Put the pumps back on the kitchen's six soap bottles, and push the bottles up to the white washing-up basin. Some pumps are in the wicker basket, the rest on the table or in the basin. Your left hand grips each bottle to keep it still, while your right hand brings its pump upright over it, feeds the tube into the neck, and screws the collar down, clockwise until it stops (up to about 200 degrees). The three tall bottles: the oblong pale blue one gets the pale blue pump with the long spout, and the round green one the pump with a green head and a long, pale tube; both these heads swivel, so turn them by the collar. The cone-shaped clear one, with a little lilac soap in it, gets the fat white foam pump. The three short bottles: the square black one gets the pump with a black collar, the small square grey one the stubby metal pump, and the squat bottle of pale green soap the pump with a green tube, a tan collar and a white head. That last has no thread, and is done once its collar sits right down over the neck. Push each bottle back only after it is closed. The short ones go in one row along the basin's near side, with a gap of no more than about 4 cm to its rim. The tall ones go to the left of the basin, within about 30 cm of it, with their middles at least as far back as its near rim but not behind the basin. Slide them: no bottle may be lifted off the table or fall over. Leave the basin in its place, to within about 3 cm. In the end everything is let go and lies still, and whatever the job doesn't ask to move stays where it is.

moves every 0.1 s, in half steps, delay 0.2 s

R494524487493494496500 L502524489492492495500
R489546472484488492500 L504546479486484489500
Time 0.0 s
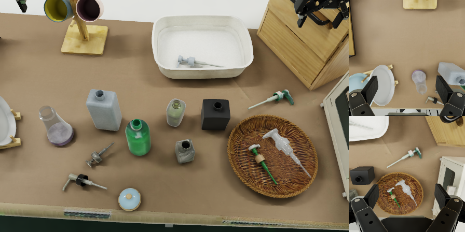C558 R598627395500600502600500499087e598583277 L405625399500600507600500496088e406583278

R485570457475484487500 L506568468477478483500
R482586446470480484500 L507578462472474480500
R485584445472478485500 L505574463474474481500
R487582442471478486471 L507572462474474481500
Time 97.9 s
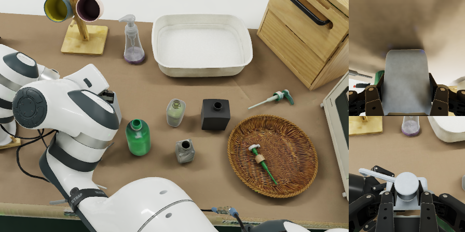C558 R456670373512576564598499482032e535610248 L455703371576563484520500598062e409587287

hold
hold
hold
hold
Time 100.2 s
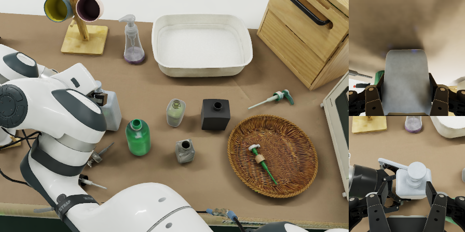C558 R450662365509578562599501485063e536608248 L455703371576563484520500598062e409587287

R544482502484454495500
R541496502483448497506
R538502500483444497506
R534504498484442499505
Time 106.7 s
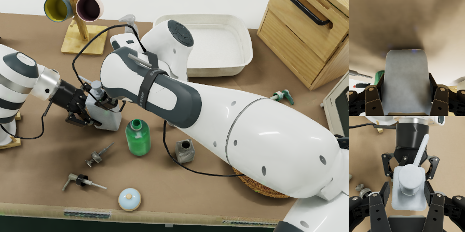C558 R455672370438578508513500599058e560592271 L455703371576563484520500598062e409587287

R492498505
R494500501
hold
R500500496
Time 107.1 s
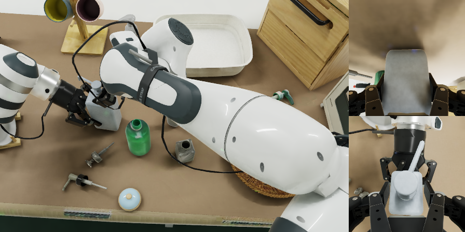C558 R453671372436577508513500599058e560592272 L455703371576563484520500598062e409587287

R500500496
R503498495
R503498495
R503498495
R502498497
R504498498
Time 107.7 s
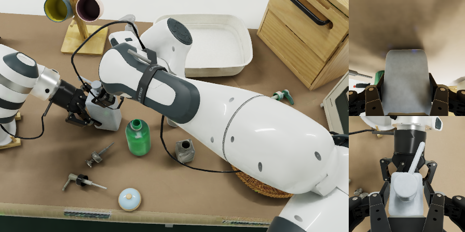C558 R453672372436577508512500599058e560593272 L455703371576563484520500598062e409587287

R504498498
R503498499
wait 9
R503500499500502500460
R503502499500502500460
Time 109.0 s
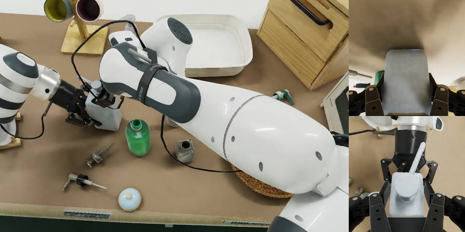C558 R453671371436577507512501599058e560592272 L455703371576563484520500598062e409587287

R501502498500500500460
R501502498500500500461
R501502498501502498468
R501502498501502498468
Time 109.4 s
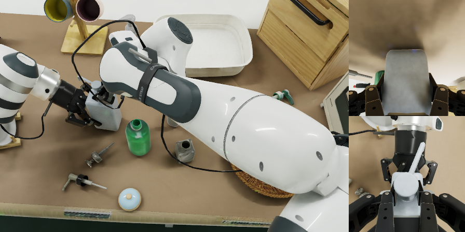C558 R453671371436577507512501599032e560592272 L455703371576563484520500598062e409587287

R501502498501502498468
hold
hold
hold
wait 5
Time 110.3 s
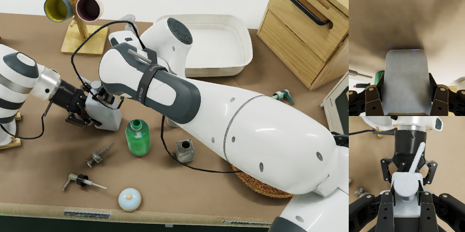C558 R453671371436577508513500599032e560592272 L455703371576563484520500598062e409587287

hold
hold
R503504499500504500490
R503508499500508500490
R502508501500518500490
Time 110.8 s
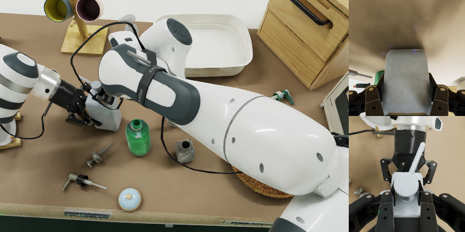C558 R453671371437577509514500599032e560592272 L455703371576563484520500598062e409587287

R502508501500528500490
R503508502500536500490
R503508502498540499490
R503508502498540499490
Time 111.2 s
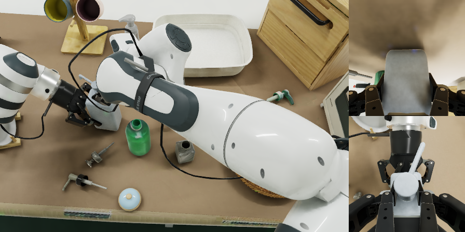C558 R453671372438576516525500597032e560591270 L455703371576563484520500598062e409587287

R503508502498542499490
R503508502498542499490
R503508502500542500490
R503508502499542502490
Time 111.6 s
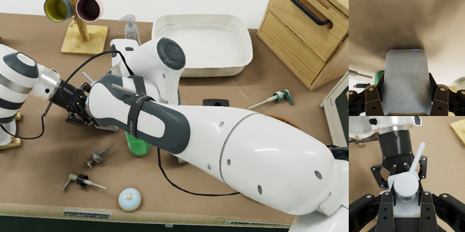C558 R453671372443577530546500589032e559591266 L455703371576563484520500598062e409587287

R502508504497542501490
R501508506498542499490
R498508506498542499490 L495500504
R496508507500544500490 L494500506
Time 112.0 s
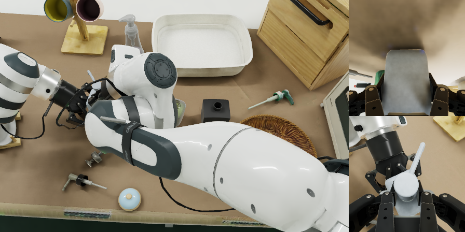C558 R455671372450577540563501577032e557591261 L455703371576563484521500598062e409587287

R495508508501544498490 L491500506
R495508508503544499490 L491500506
R495508508501546498490 L491500506
R500500500500500500490 L490500508
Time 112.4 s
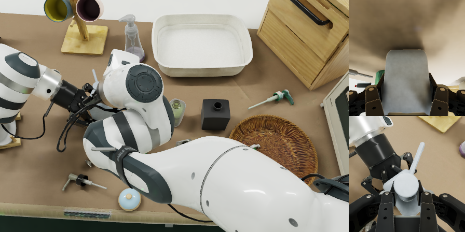C558 R455671372459577550578500563033e554592256 L456703370576563483522500598061e409587287

R500500500500500500490 L490500508
L491500506
L491500506
L491500506
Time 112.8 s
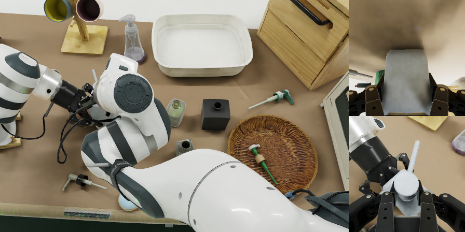C558 R456671372463576553582500557033e551594252 L456703370576563483521500598061e409587287

R500500500498500499490 L491500506
R500500500498506499490 L491500506
R500502500498514499490 L491500506
R502502501498522499490 L491500506
R502502501498530499490 L491500506
R500504500498534499490 L490500508
R499504502499532497490 L490500508
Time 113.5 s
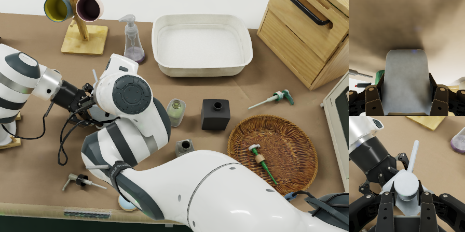C558 R456671372465576555585501553033e550594251 L456703370576563483521500598061e409587287

R496504502499530497490 L490500508
R495504504499522497490 L490500508
R495504504500518496490 L490500508
R495504504500514496490 L490500508
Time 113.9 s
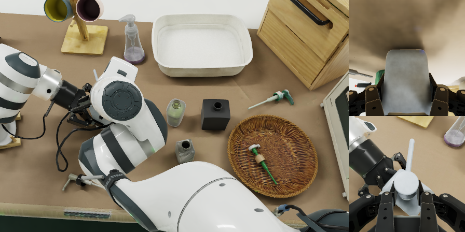C558 R457671371470576558590502544033e548596248 L456703370576563483522500598061e409587287

R495504504500512496490 L490500508
R495504504500510496490 L490500508
R495504504500508496490 L490500508
R495504504502506497490 L490500508
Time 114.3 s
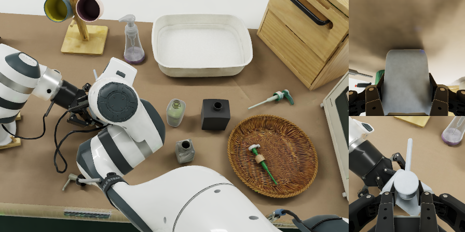C558 R457671371472576558591502541033e546598246 L456703370576563483521500598061e409587287

R497504505 L490500508
R498502503 L491500506
R498502503 L491500506
R499504502 L491500506
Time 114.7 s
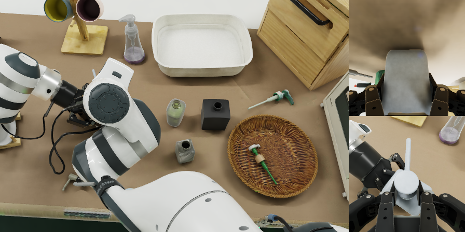C558 R456671372475576559592501539033e544599245 L456703370576563483521500598061e409587287

R499504502 L491500506
R499504502 L491500506
R499504502500498500534 L496494502
R499504502500498500534 L500488500
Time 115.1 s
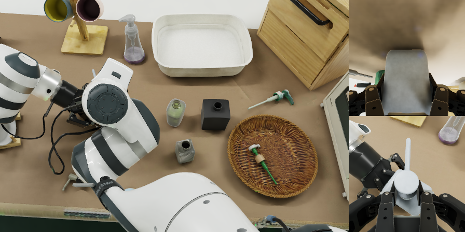C558 R456671372475576559592500538033e544600245 L456703370576563483521500598061e409587287

R499504502500498500534 L500488500
R495496504502496501525 L500488500
R496484500503496502512 L500488500
R497474493502494504500 L500488500
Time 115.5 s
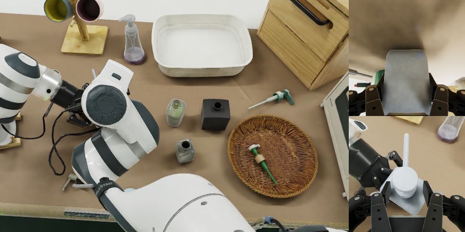C558 R457673372477577559593499537067e543600244 L456703371576563483521501598061e409587287

R504450474502494504500 L500488500
R510430454502494504500 L501488498
R510436450500494504500 L501488498
R525442438491496504500 L502490497
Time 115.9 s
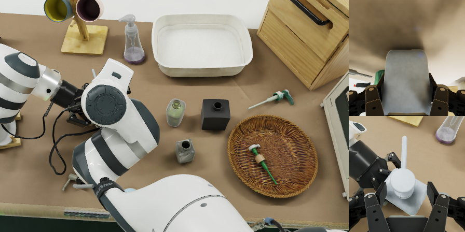C558 R457669372477575562593498537067e544600242 L455703371576563484520501598061e409586287

R540446433487496501500 L505490496
R540458445487496501500 L505490496
R557476451479494499500 L509490508499498497490
R574498462472492496500 L514492519499496497490
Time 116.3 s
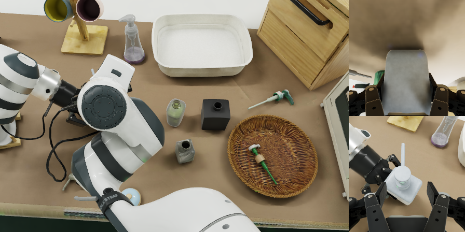C558 R461659366478575562593497536067e550596237 L455703371576564485519500598061e409586287

R581506469470492495500 L516492527499494497490
R586512472467490493500 L521492542499490497490
R586518472464488494500 L526492552499488497490
R585522474462486493500 L531494560500488496490
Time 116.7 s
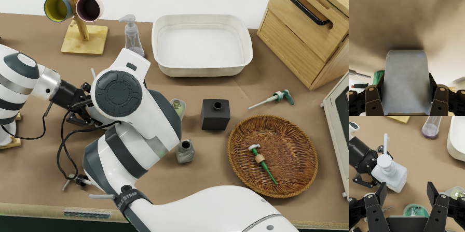C558 R474657363484582555594496534067e558590236 L455703372576564487517500599061e409586287

R557520477470486495500 L529494551500492496490
R556520479470484495483 L531498555500492496490
R561520479470486495483 L531500560498490496490
R573518482468486494485 L534500566498488496490
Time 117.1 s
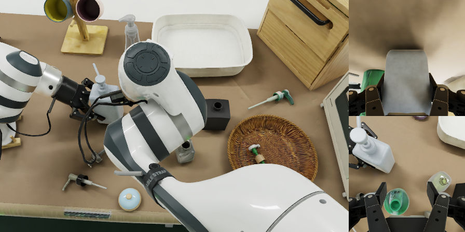C558 R487659362488590543594496535066e565586239 L456702377576564491512499599061e409587288

R552514485473486497500 L531500555499492494490
R553516486473486497500 L535500557499492494490
R558516487472488496500 L535500560499490494490
R570516487470488495500 L537500566498490496490
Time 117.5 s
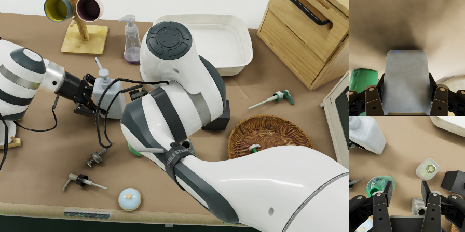C558 R499661361493595531593495536050e570583242 L458702383576564495506500600061e410588290

R549510490475488498500 L533500556499492497490
R549508490475488498500 L535500557500492496490
R553508491473488497500e522492533 L535500560500490496490
R566506492472488496500e523492538 L537500566499490494490
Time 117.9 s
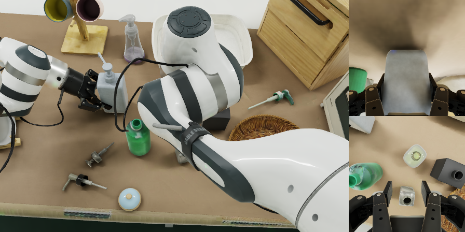C558 R511664360498598519593495537050e572582244 L460702388576564499501500600061e411589292

R549500500477490499500 L533500556499492494490
R553498503477490499500 L535500557500492496490
R557500503473490497500 L535502560500490496490
R572500503472488496500 L537502566499488497490
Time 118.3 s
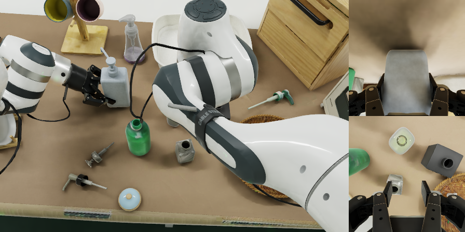C558 R523666358503600507593494538050e574582247 L462702394577564503496500600061e412590295

R549498505476490501500e539492555 L536500556499492497490
R551500506476490501500 L535502557500492496490
R556500505474490500500 L535502560499490494490
R566500504471488498500 L537502566499488494490
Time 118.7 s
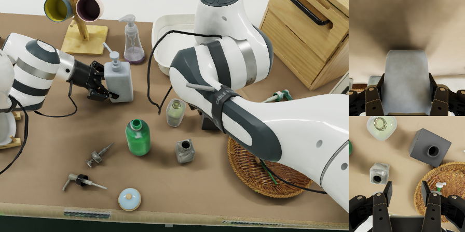C558 R535668358508600495592494538050e578581253 L464702399576565507491500600061e413592297

R543498506476490501500 L533502556500492496490
R543500506473490505500 L535502560500492496490
R549502505473492505500e615508599 L537502561500490496490
R559504504470496502500 L538502567500488496490
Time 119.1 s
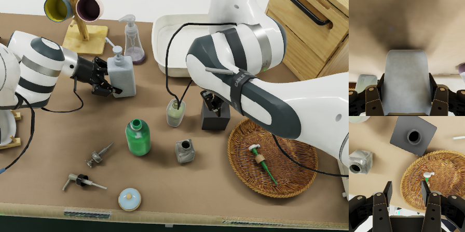C558 R547669357516597484591492541050e585580261 L465702405576564511486500599061e415593299

R537502505477498507500 L535502557500492496490
R537510502474498507500 L536504558500492496490
R537518497475498506500 L535504560500492496490
R541522495476498501500 L537504561500490496490
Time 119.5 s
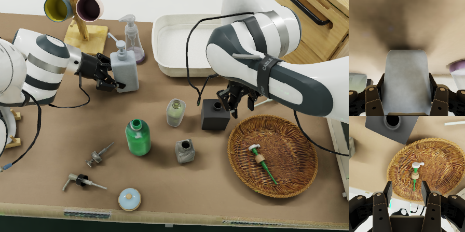C558 R559671357520594472590494543050e596581270 L467702410575564515481500598061e416595301

R533524497477498502500 L536504558500492496490
R521522497480498502500 L535504553500492496490
R510520499483498504500 L532504546502494497490
R504516500486498503500 L530506543
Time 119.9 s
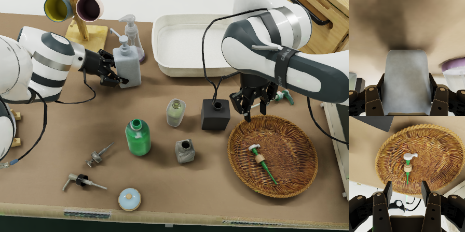C558 R568674355522590462590496544050e604584277 L469702415575564518477500597061e417596303

R499514502489498502500 L529504537
R498512503491498504500 L527504536500496496490
R495510504492498505500 L525504535
R497508505492500505500 L526504533
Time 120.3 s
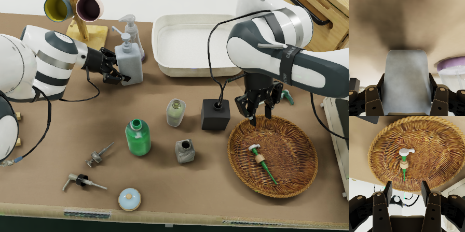C558 R572677353524587457590497544050e607585281 L470702418574564520475500597061e418597305

R497508505493500503500 L527504532
R494508506493498503500 L527504532
R489506507495498504500 L527504529
R486502508497498505500 L526504526
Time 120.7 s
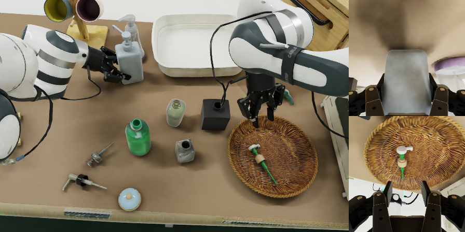C558 R574678353525586455590497544050e608586282 L470702419574564520474500596061e418598305

R483500508 L526504523
R485498509 L524504522
R485498509 L520504520
R485498509 L515504514
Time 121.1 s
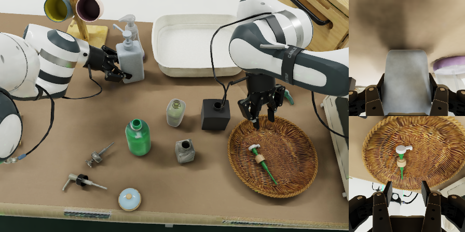C558 R574679353525585454590498544050e609587283 L472702421575563521473500596061e419599306

R486498508 L506502509
R490500505
R495502504 L497504498
L496504495
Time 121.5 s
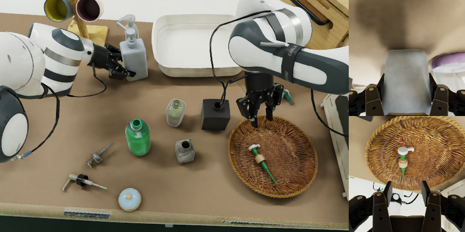C558 R572678353524585454589500545050e609587284 L474703423575562521473500596061e420600308

L496504495
L496504495
L496502495
L496502495
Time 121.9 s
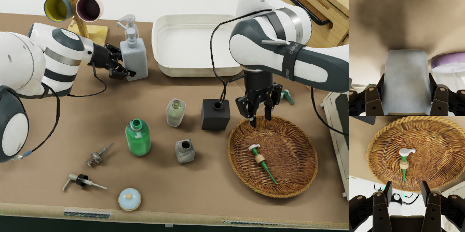C558 R572679354523585453590501545050e610588285 L474703423575562521473500596061e420601308

L496502495
L496502495
L496502495
L496502495
L496502495
L496502495
L496502495
L496502495
L496502495
L498502496
L499502494
L499502494
L499502494
L499502494
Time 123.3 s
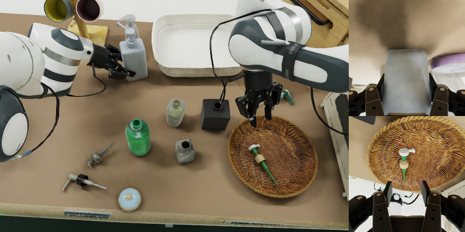C558 R572678354523585454589500545050e610588285 L474703423575562521473500596061e419601308

L499502494
R503524488 L499502494499500502526
R505548477500502500500 L499502494499500502526
R508574465 L499502497501500503526
R510592461503504502500 L499502497501500503521
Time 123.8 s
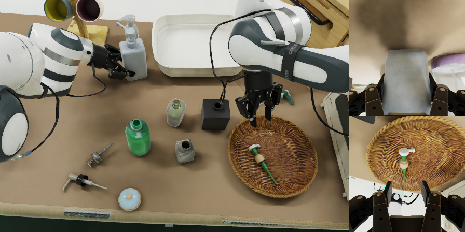C558 R572680353524585453589500545050e610588285 L474703423575562521473500596066e419601308

R509586463503504502500 L502498501502500501507
R510586461503506502500e511494486 L499494502
R508586460503506502500 L494490501
R503568469506504502500 L493492500
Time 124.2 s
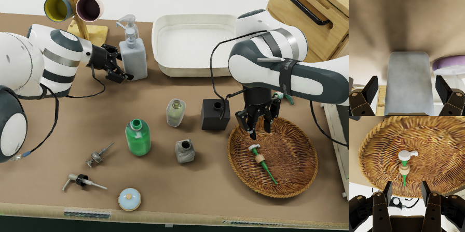C558 R574691347524584452590500544050e611587284 L473703422575562521473501596087e419600307

R505566470506502502500 L473478495
R507564471506502502500 L455462488
R509558475506500502500 L440446479
R508554477 L431436471
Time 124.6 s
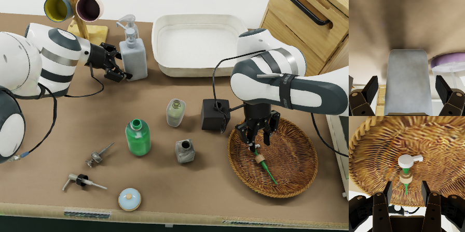C558 R576701342522584451590500543050e612587283 L471701422575562522472500596087e418598306

R504540486 L449448472
R502530489e513502499 L467454451501510498500
R502526494506502502500 L484460431504518498500
R498522496506502502500 L494470430504520498500
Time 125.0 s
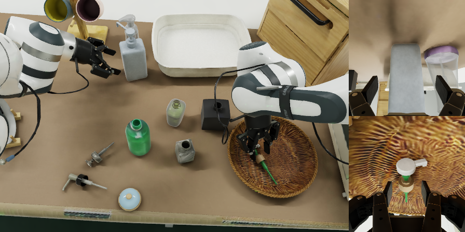C558 R577706339523584451590500543050e612587283 L462692419575562522473498596087e415594300

R494520498505502503500 L504474419507524497500
R493518500 L511480412507528497500
R492516502505500503500 L518484405508532495500
R492514502505500503460 L531492406505534496500
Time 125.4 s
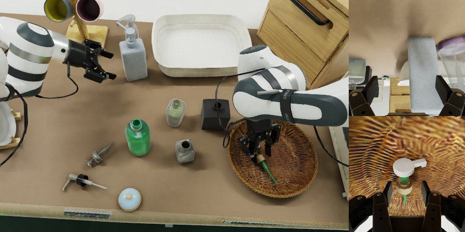C558 R578708338524584452590499543050e613587282 L463688408579560515484496599087e412590294

R489514502504502505460 L542500411503536495500
R489512502504502505460 L552506417502536497500
R489512502504502505469 L565516430501534498500
R489512502504502505475 L575522441499532497500
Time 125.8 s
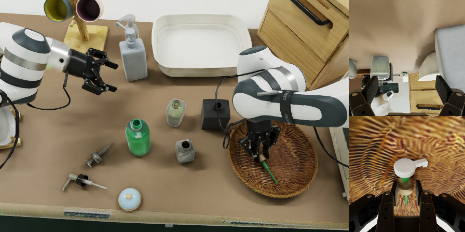C558 R579708338524584452590499543026e613587282 L468687394582557503500495600087e412588290

R492512502502500504475 L581526450497532498500
R492512502502500504475 L560522469498524499500
R492512502 L562530480497522501500
R492512502 L566532490496522500500
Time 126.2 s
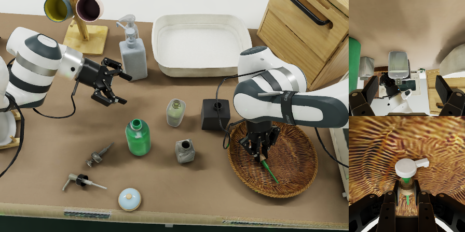C558 R578708338524585453590499543026e613587282 L479689384583555490515495599087e413588291

R492512502 L570532494496522500500
R492512502 L568532501496520500500
R492512502 L549526509497516501500
R492512502 L542522512497512501500
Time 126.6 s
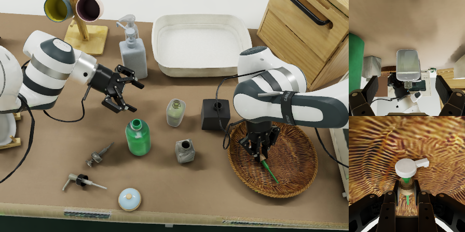C558 R578708338524585453590499543026e613587282 L487692380583553482523497597087e416590293

R492512502 L535518515497512501500
R492512502 L535518515497510501500
R492512502 L534518514497510501500
R492512502 L532518513496510502500
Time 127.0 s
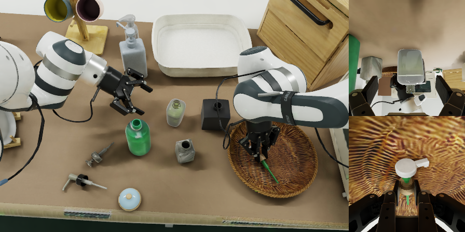C558 R578708338524585453590499543026e613587282 L492694379582553478527498596087e418592296

R492512502 L532516513496508502500
R492512502 L529514514496508502500
R492512502 L529514514496508502500
R492512502 L525514516496506502500
